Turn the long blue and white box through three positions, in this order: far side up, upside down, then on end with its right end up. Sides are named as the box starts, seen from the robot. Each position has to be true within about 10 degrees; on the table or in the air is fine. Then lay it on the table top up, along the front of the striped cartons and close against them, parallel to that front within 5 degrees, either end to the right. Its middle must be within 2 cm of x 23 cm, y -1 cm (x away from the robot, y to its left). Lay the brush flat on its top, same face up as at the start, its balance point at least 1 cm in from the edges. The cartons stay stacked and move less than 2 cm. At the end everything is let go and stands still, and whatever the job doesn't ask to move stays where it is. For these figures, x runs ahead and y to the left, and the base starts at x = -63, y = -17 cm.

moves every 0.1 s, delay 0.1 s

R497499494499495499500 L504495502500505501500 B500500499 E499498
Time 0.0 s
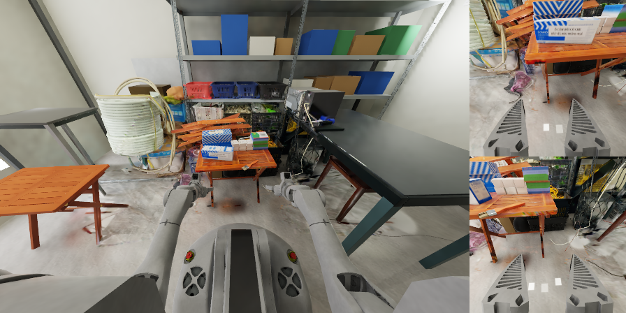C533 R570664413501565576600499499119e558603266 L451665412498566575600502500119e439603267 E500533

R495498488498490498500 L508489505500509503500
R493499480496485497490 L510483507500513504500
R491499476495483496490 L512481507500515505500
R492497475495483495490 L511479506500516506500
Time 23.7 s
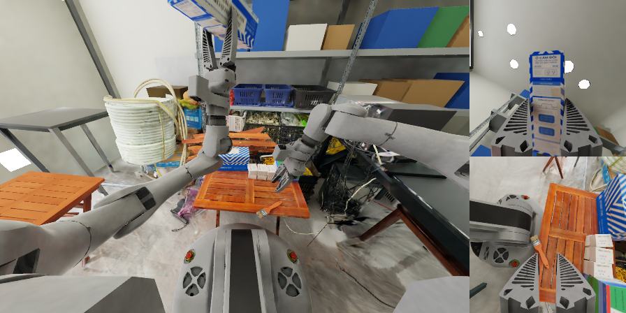C533 R545614362471595508492490599045e619549291 L490475380512407535579487440087e419565306 E500533

L505523517493503510490
L507525518492504512490
L505521517493503510490
L505520514494503510490
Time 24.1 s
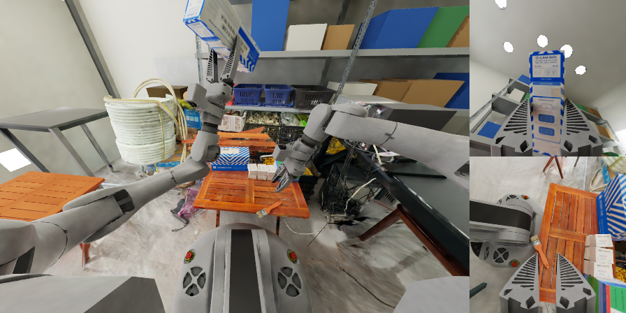C533 R545614362471595508492490599045e619549291 L493484387525413543577491437087e411562303 E500533

L506524517493504511490
L504520515494503510490
L503520514493503510490e481489489
L505524516492504512490e480488487
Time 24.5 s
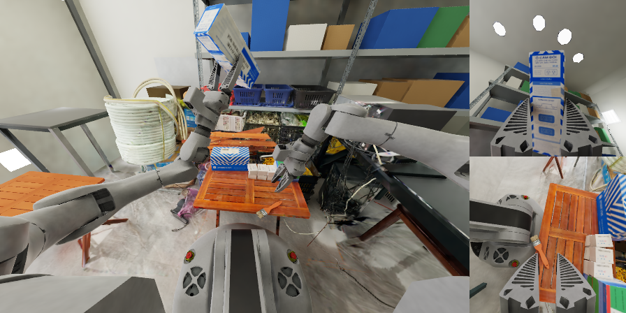C533 R545614362471595508492490599045e619549291 L497495395542425551574496433087e402556300 E500533

L504522514493503510490
L503522514493503509490
L505525515491504511490
L503520512493503509490
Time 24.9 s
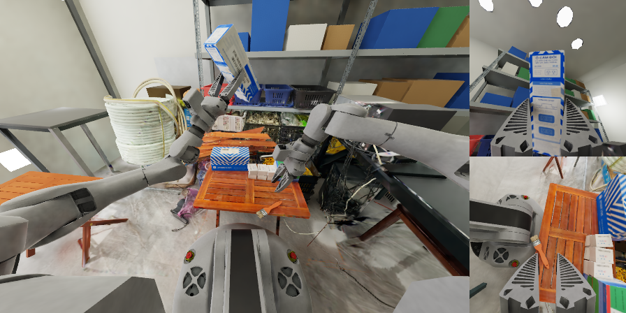C533 R545614362471595508492490599045e619549291 L499506402555439557571497429087e396551296 E500533

L502519511494503510490
L505525513492505512490
L502518511494503509490
L501517510493503509490
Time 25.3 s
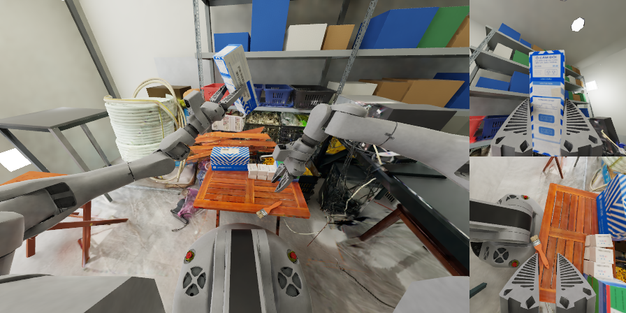C533 R545614362471595508492490599045e619549291 L501515406565452559567500426087e392545294 E500533

L504524512491505511490
L501517509494503508490
L499516509494503509490
L500525511491505512490
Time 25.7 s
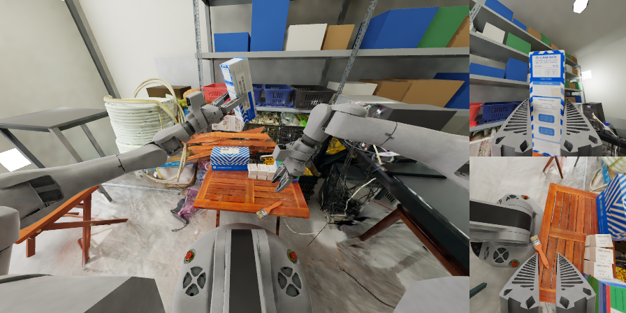C533 R545614362471595508492490599045e619549291 L504527410576472558561499420087e390538293 E500533

L498529512490504514490
L497525511490503513490
L497521508492504512490e498489499
L496518506493504511490e500491501
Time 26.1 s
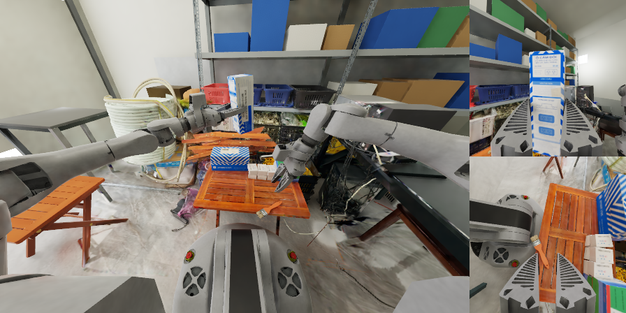C533 R545614362471595508492490599045e619549291 L504538412583493556556499417087e389532293 E500533

L496519504494503510490
L497520503494503511490
L495516503496503512490
L495517502497503513490
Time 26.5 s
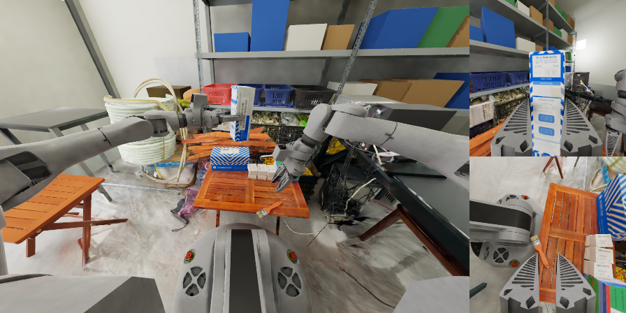C533 R545614362471595508492490599045e619549291 L503549413585514550551501414087e389527295 E500533

L494519501497504515490
L493520499496504516490
L492519499496504517490
L492520498497504518490
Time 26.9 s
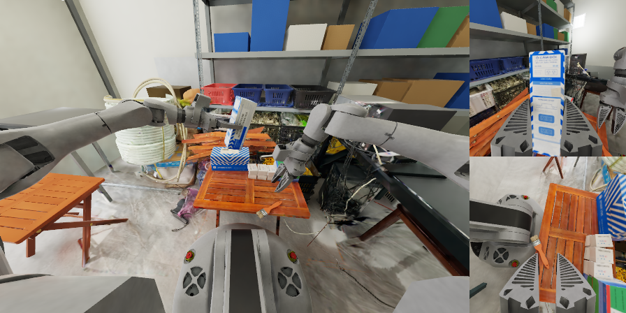C533 R545614362471595508492490599045e619549291 L501561411582538543544506410087e392521298 E500533

L492520497498505518490
L492519496498505518490
L492519496498504518490
L492519496498504518490
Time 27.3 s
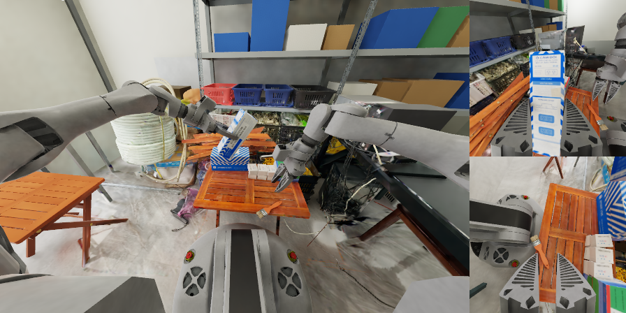C533 R545614362471595508492490599045e619549291 L497572408573559536536512407087e396516303 E500533

L492521496498505518490e517489515
L493522496498505518490e519490516
L494527496497504518490
L493530497498504519490
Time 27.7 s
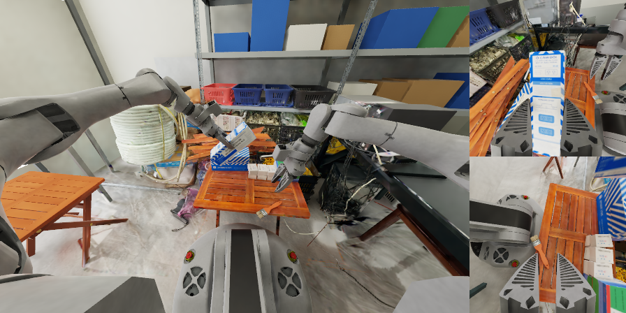C533 R545614362471595508492490599045e619549291 L493586405553580527524516404087e405511310 E500533

L493528501499504518490
L494528502499504516490
L497518504500503511490
L497520505501503511490
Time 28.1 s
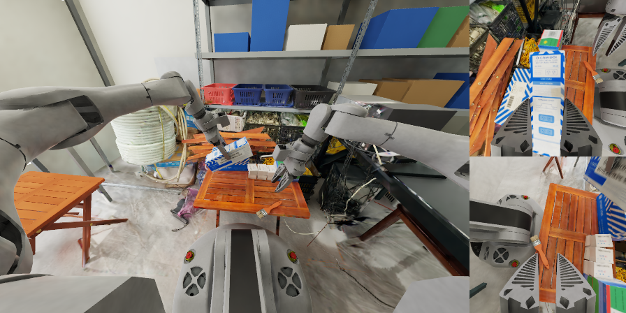C533 R545614362471595508492490599045e619549291 L490598405537590523515519403087e414508316 E500533

L493528506501503514490
L494525504500503512490
L496522507500503511490
L494528511501503513490
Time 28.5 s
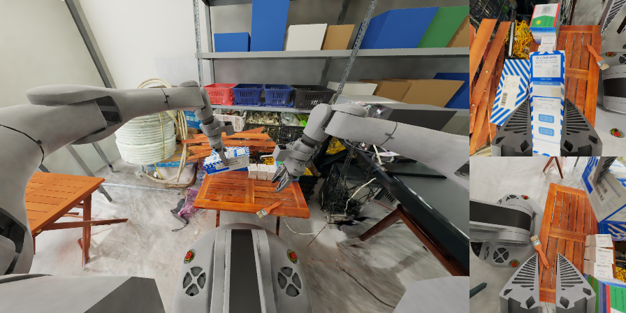C533 R545614362471595508492490599045e619549291 L487608406523595521508520402087e423508320 E500533

L496528509501503512490
L500529509501503511490
L500532510501503511490
L502531509501503510490
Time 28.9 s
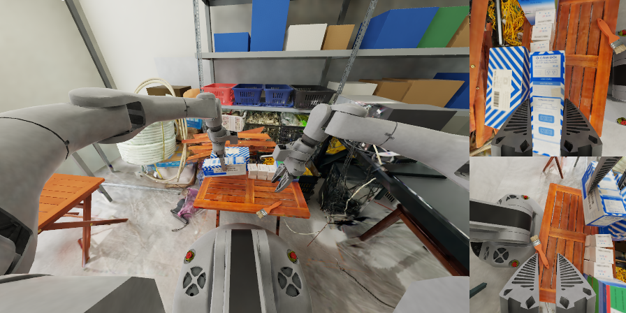C533 R545614362471595508492490599045e619549291 L485621409507597521501521402087e435511324 E500533

L503523507501502507490
L503519505501501504490
L501516505
L499515505
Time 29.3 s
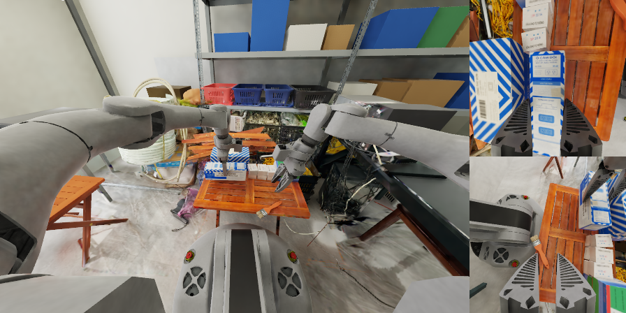C533 R545614362471595508492490599045e619549291 L486629410501598521498521402087e444515326 E500533

L498512506
L499510505
L499507505501501501490
L498506505e508500500
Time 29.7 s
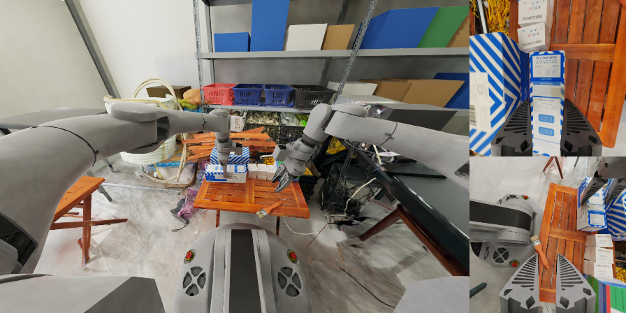C533 R545614362471595508492490599045e619549291 L487633411501598521498521402087e446518326 E500533

L498505505
L500502507
L500502506502500501490
L499504504
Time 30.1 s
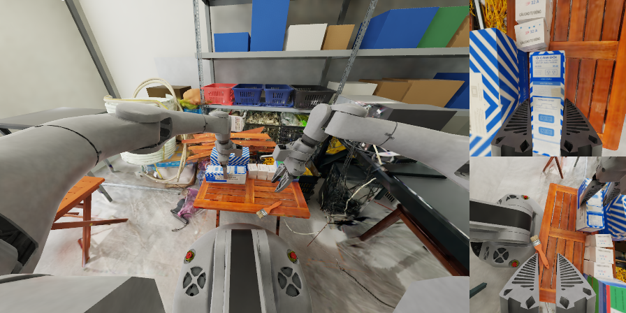C533 R545614362471595508492490599045e619549291 L487636411500598521497521402087e448518326 E500533

L498503504
L497501505
L498500504
L498500504
